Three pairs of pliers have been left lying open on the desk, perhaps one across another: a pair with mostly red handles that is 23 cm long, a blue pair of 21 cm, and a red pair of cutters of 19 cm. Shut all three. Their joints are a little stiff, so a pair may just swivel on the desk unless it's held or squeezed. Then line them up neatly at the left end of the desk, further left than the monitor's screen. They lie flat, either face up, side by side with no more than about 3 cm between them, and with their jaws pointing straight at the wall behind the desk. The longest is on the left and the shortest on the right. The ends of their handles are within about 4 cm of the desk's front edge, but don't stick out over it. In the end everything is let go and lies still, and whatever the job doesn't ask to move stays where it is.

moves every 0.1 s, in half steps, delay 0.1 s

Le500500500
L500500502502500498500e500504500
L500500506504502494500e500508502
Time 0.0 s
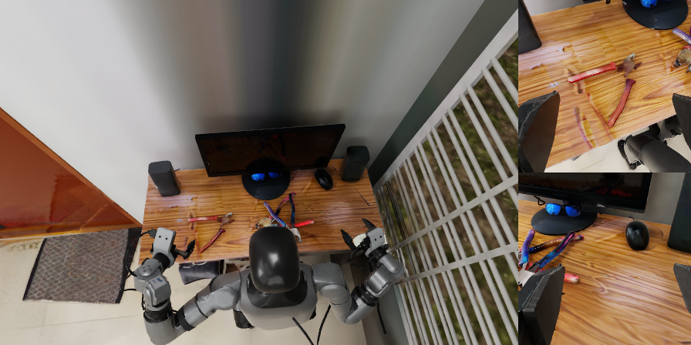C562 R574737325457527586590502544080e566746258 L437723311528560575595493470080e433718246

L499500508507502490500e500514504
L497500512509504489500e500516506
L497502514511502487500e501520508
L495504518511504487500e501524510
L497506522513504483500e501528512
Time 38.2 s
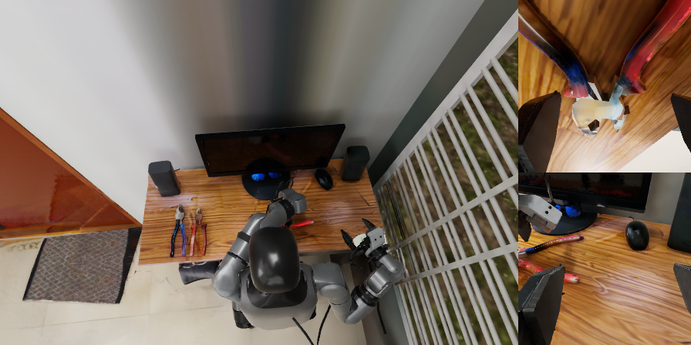C562 R574737325457527586590502544080e566746258 L513769337486598487546495411078e500705313

L489504521508496505500
L489500521508498505500
L491496517508498505500
L493494516508498503500
L493494514506498502500
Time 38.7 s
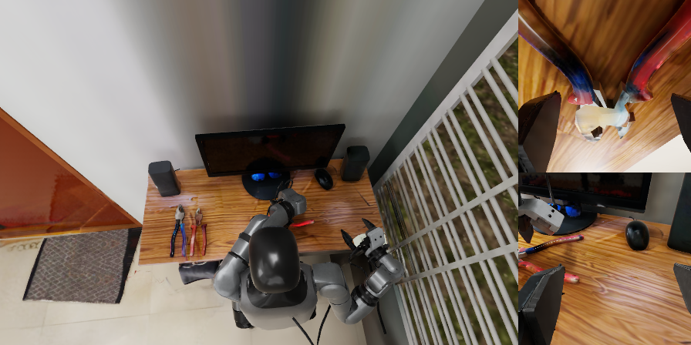C562 R574737325457527586590502544080e566746258 L513771338485598488546496411078e501708313

L493492512
L493492512
L493492514506498504500
L491492515508498505500
L491494515508498505500
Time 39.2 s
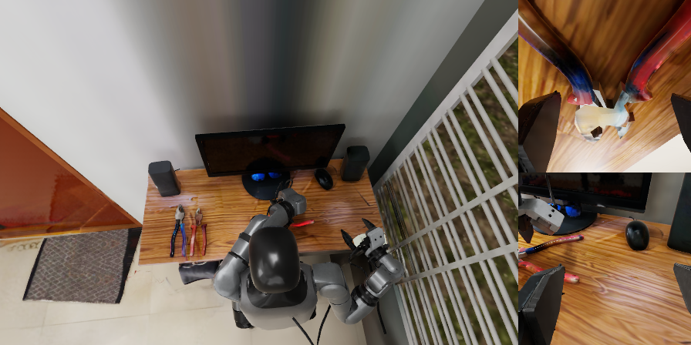C562 R574737325457527586590502544080e566746258 L513771338485598487546496412078e501708313

L491494513506498502500
L493492512506498502500
L493492512506498502500
L495492510
L495492510
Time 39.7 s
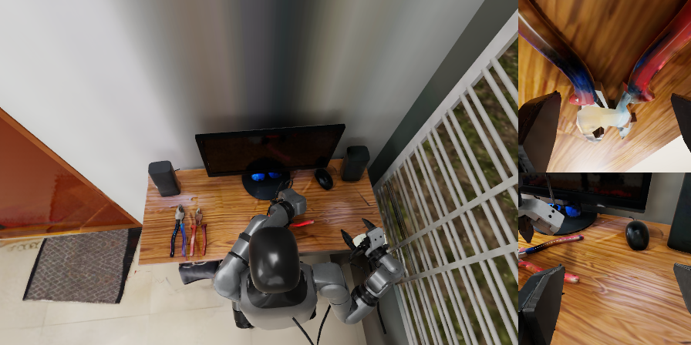C562 R574737325457527586590502544080e566746258 L513771338485598488546497411078e501708313

L495492510
L493494514
L489496517
L489500517504496502500
L491504517506498502500
L491504517508498503500
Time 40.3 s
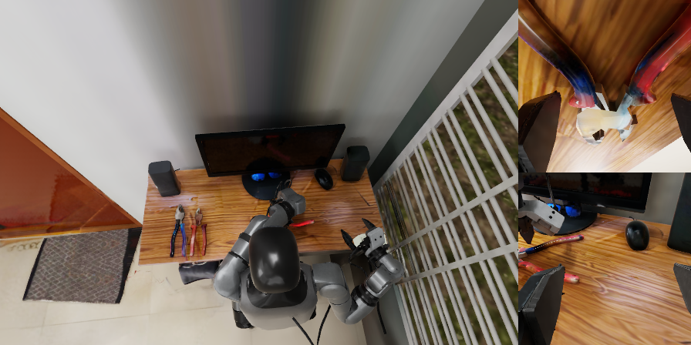C562 R574737325457527586590502544080e566746258 L513772338485598487547495412078e501709313

L493504516508498503500
L493504514508498503500
L495502514506498502500
L495498512506498502460
L491494515506498504460
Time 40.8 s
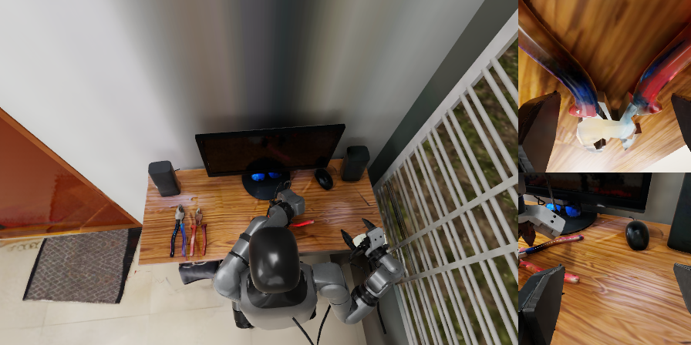C562 R574737325457527586590502544080e566746258 L512774339486598488547496412074e501711313

L491494511506500504460
L491494511506500504460
L493494510506498502460
L493494510504498502460
L493478510
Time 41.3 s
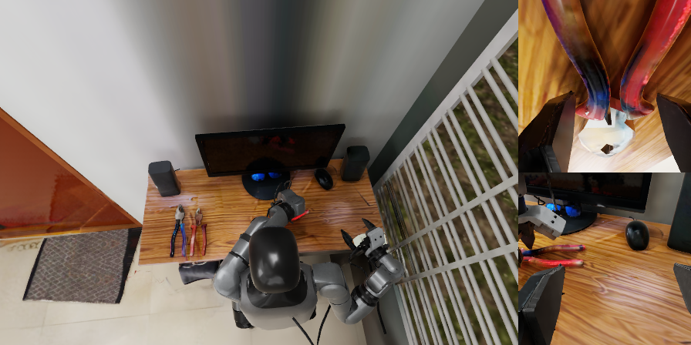C562 R574737325457527586590502544080e566746258 L512774339485598489546497411057e501710312

L493460512
L493430512506498502490
L493408514506496502490
L493432508504494502490
L494466506504496502490
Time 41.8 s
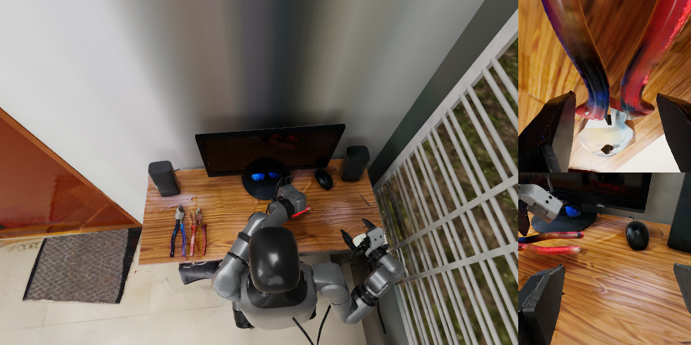C562 R574737325457527586590502544080e566746258 L513764339485598489545497411057e500704313

L487486513506496504490
L491484515508496503490
L493484518508496503490
L493484518510496503490
L493484520510496503490
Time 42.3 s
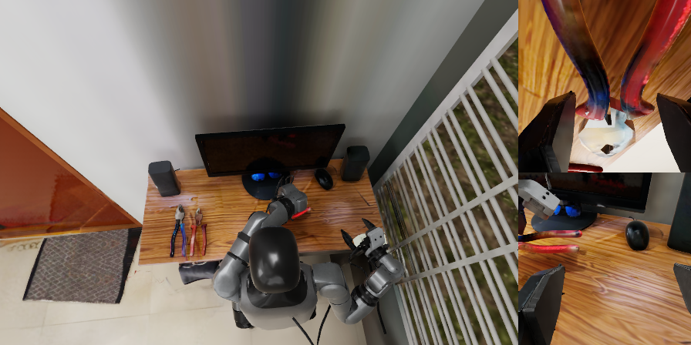C562 R574737325457527586590502544080e566746258 L512763338485598487545495411057e500702313

L493484518510496503490
L493484518508496503490
L493484518508496503490
L493484520510496503490
L493484520510496503490
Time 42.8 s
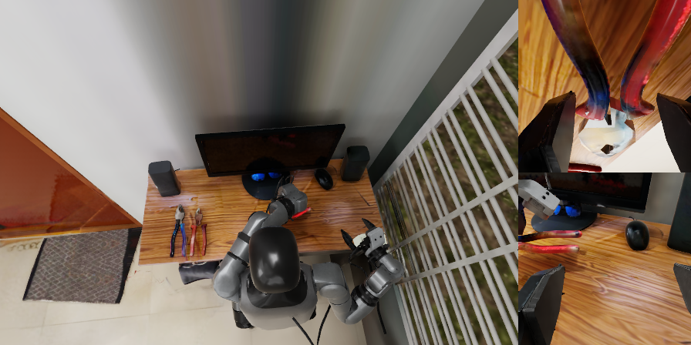C562 R574737325457527586590502544080e566746258 L512763338485598486546494411057e499701313

L493486520510496503490
L463486518510512503490
L433486518510526505490
L439486508506524502490
L448492497502530502490
L442492498502536502490
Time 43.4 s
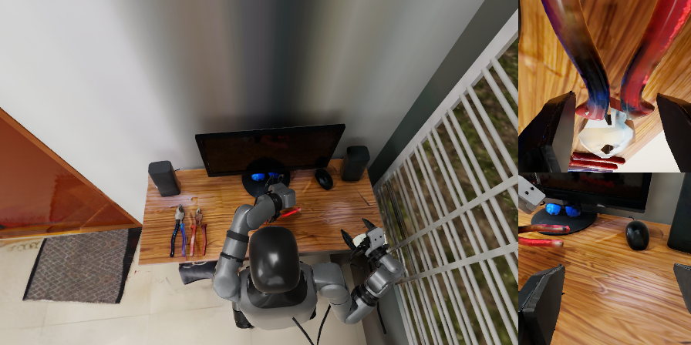C562 R574737325457527586590502544080e566746258 L503763339483598489533495406057e488695317

L437488508506528504490
L435490508506532504490
L429492507506536504490
L435490510506530504490
L433492508506534506490
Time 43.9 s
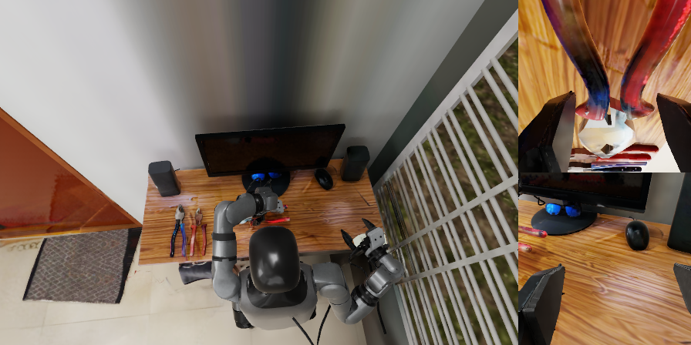C562 R574737325457527586590502544080e566746258 L487763338480598494510496401057e474689317

L429490509506538504490
L433488510506530504490
L433492508506532506490
L429492505506536504490
L433490508506530506490
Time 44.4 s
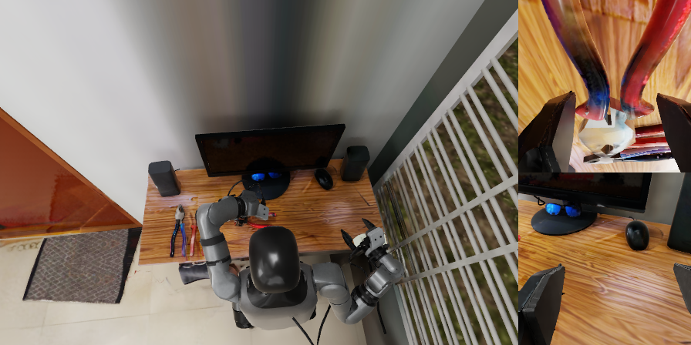C562 R574737325457527586590502544080e566746258 L474762338479598500485497401057e463685313

L431492506506532506490
L429492507504538506490
L433490510506530504490e436504466
L431494506504532506490e434512462
L429492507506538506490
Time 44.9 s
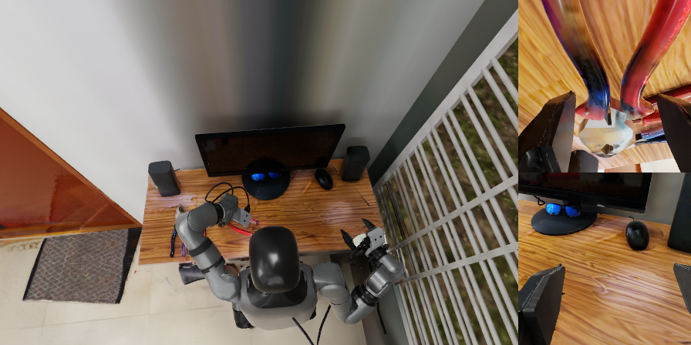C562 R574737325457527586590502544080e566746258 L461763337479598505466497406057e451684307

L441490510506534506490
L433492508506536506490
L425494507504538506490e447522448
L433492508506530506490e451526451
L433492510505534508490
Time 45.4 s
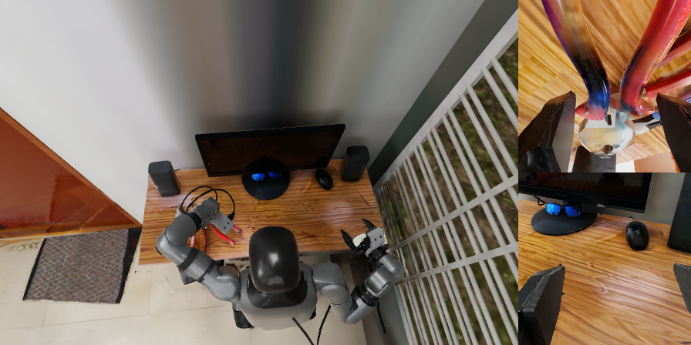C562 R574737325457527586590502544080e566746258 L445763336480597511443498418057e439687297

L433488514508540507490
L439488512506532504490
L431492506504532506490e480522471
L431492508504538504490e482524475
L437486512506532504490
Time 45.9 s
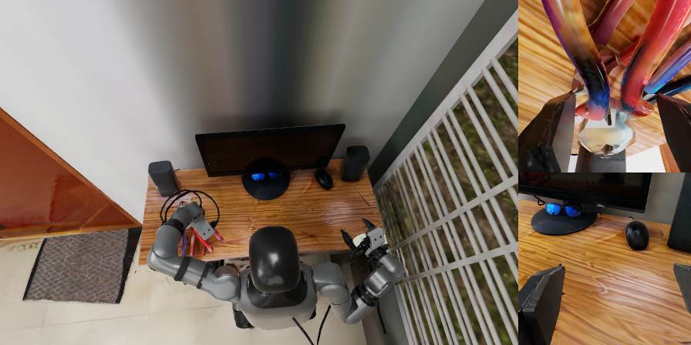C562 R574737325457527586590502544080e566746258 L434764336483597516426498433057e433691290

L437482516508534505490
L433484514508536501490
L435488508506528502490
L429490505504530504490
L431490510506536502490e499516514
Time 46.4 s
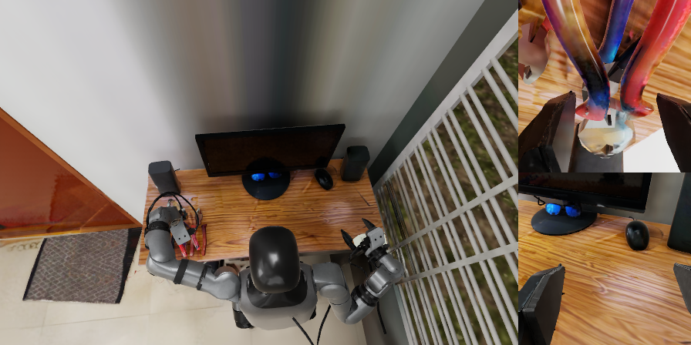C562 R574737325457527586590502544080e566746258 L419763335489597523411500455057e432695289

L435488510506530506490e499516512
L429482513510530505490
L429478519512534501490
L431484516510530507490
L435502508505524508490
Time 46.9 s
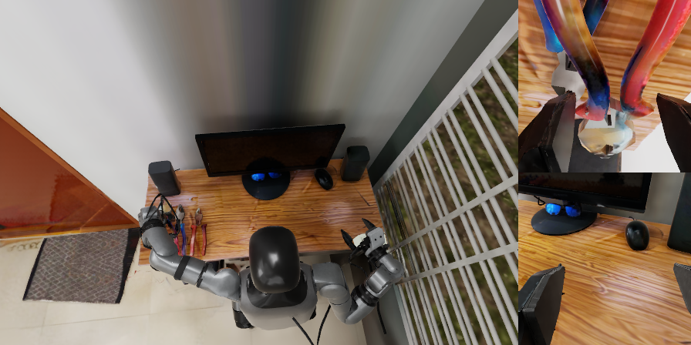C562 R574737325457527586590502544080e566746258 L407763335495596526403501477057e432699292

L449518507506522504490
L453520511508520505490
L463512514510510507490
L477508515510504507490
L487508513510500505490
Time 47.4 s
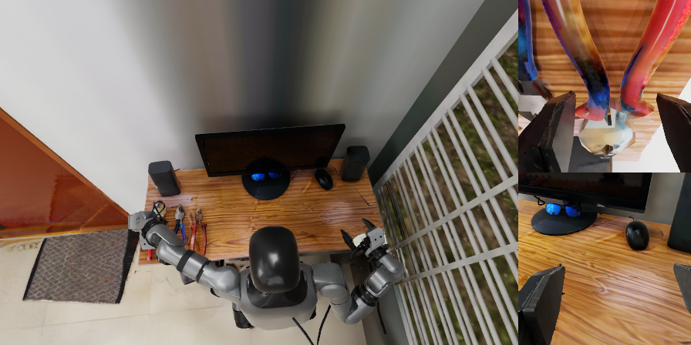C562 R574737325457527586590502544080e566746258 L399770334497597526400500490057e433707298

L491504513508500503490
L489502513508500505490
L489500511506498504490
L489500511508498503490
L489500509506498502490
